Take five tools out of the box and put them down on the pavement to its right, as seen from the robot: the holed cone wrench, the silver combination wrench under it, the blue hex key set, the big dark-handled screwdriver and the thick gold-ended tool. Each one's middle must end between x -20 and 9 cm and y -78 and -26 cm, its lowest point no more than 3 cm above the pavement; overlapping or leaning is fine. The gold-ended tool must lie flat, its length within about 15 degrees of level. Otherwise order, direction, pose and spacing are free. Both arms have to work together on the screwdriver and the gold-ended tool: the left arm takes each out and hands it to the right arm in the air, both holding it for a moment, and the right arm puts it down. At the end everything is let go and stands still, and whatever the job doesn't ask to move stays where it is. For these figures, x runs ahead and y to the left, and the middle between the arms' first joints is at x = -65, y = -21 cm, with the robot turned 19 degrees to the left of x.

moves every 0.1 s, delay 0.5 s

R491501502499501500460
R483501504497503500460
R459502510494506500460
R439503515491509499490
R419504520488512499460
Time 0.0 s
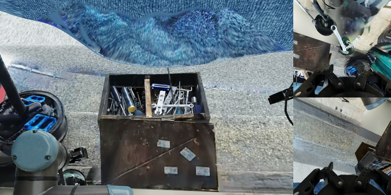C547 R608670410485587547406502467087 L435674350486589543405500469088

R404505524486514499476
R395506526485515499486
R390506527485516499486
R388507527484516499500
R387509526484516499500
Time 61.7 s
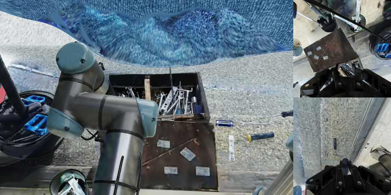C547 R647709422456589492518500402026 L470663386514594531410500543052

R512604497500504501490
R508594498
R504573498
R502555498
R500536498499500500528
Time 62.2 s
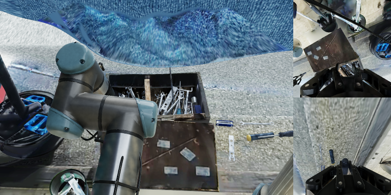C547 R655744422455589495512500401026 L470663386515594531410500543052

R500521499499500500528
R500512499499500500528
R500506499500500500528
R500504499500500500519
R500502499
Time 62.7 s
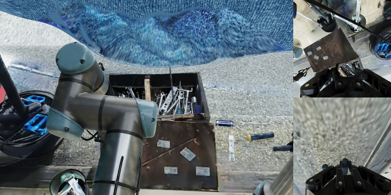C547 R657767421455589496510500400026 L470663386515594531410500543052

hold
hold
hold
R500494499
R500486499
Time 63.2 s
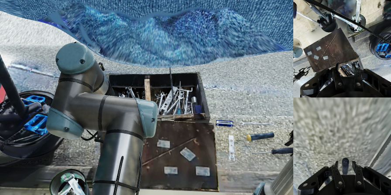C547 R657770421455589496510500400054 L470663386515594531410500543052

R495466501500500499500
R491446504500500497500
R477432511501500493500
R464423516501500489500
R453420520501500486500
R446418522501500484500
R442417523502500483500
R441417524502500483500
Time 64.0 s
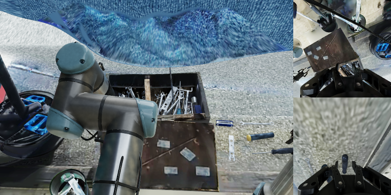C547 R656761422456590496510500400053 L470663386515594531410500543052

R442420523502500483500
R444423522502500484500
R453436518502500487500
R463449514501500489500
R475466509501500493500
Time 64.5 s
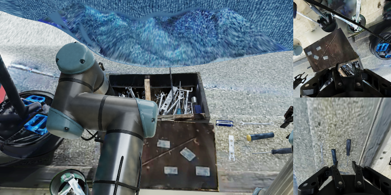C547 R641738428470595497510500400053 L470663386515594531410500543052

R485479506501500495500
R492488503
R496493502
R498496501
R499497501
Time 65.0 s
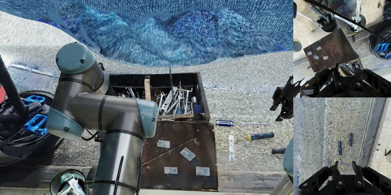C547 R627718434484599498510500401053 L470663386515594531410500543052

R500498500
R500498500
hold
hold
hold
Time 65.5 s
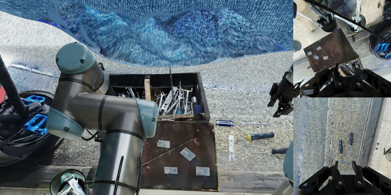C547 R625716434486599499510500401053 L470663386515594531410500543052

hold
hold
hold
hold
hold
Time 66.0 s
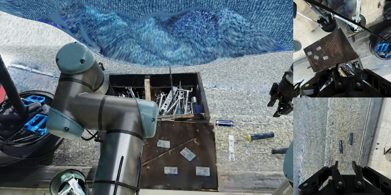C547 R625716434486599499510500401053 L470663386515594531410500543052

hold
hold
hold
hold
hold
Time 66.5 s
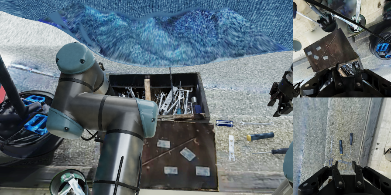C547 R625715434486599499510500401053 L470663386515594531410500543052

done
